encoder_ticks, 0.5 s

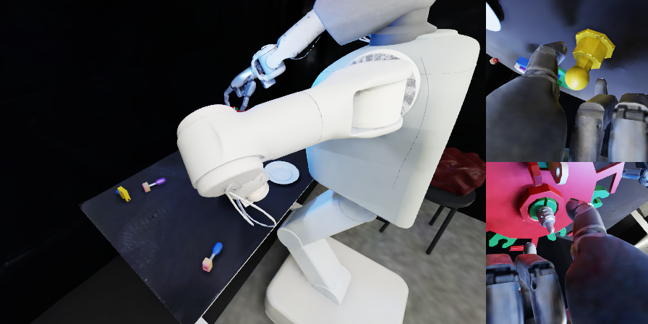R joints 130 -17 -52 95 -36 -10 -18, 508 -4 225, -1 25 -97, -100 -2 0, 60, tips -54 -60 203, -53 -132 204, -26 -75 100, -5 -78 93, 13 -85 83. L joints 87 -64 -47 113 -83 -44 -29, 354 191 33, 20 -46 -86, 93 38 1, 53, tips -49 66 199, -48 128 200, -25 77 99, -4 79 94, 15 84 84. Camera -80 660 622, 51 -60 -62, -77 -64 0
3530,1858,1454,3129,1637,1929,1846,60,-54,-60,203,-53,-132,204,-26,-75,100,-5,-78,93,13,-85,83,3034,1319,1508,3336,1100,1547,1714,53,-49,66,199,-48,128,200,-25,77,99,-4,79,94,15,84,84

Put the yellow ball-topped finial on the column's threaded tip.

3530,1858,1454,3129,1637,1929,1846,63,-54,-60,203,-52,-132,204,-26,-76,100,-5,-78,93,13,-85,83,2982,1319,1553,3316,1084,1550,1722,55,-49,66,199,-48,128,200,-25,77,99,-4,79,94,15,84,84
